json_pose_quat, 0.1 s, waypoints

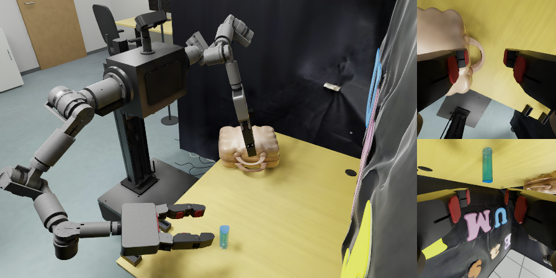R 555 -353 158, 64 73 -24, -75 67 4, 106. L 499 116 198, 30 4 -95, 45 -88 11, 106. Camera 933 -889 978, -46 68 -56, 83 56 0
{"right": {"position": [0.555, -0.353, 0.158], "rotation": [0.558, -0.311, 0.722, 0.265], "gripper": 0.106}, "left": {"position": [0.499, 0.116, 0.198], "rotation": [0.018, 0.958, 0.240, 0.153], "gripper": 0.106}}

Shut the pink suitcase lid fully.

{"done": true}
